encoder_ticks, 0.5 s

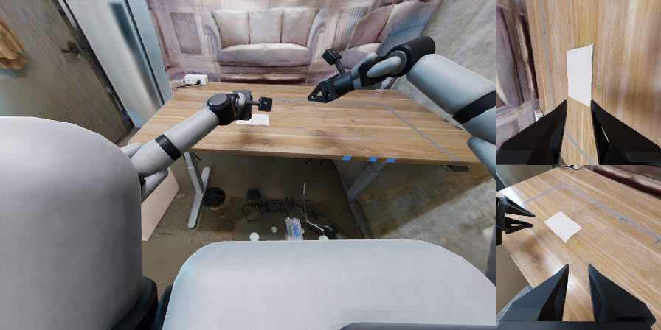R joints -50 57 -23 -103 58 52 -26, 629 -198 164, 60 51 -62, 65 -76 0, 29. L joints -38 30 -36 -112 -41 36 -56, 659 38 86, 70 -28 -65, -67 6 -74, 35. Torso joints 539. Base. Camera 62 55 387, 70 -3 -71, -2 -100 2
1485,2691,1786,873,2707,2638,1754,29,1611,2386,1633,771,1584,2452,1415,35,539,0,0,2048

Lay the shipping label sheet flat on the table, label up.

done
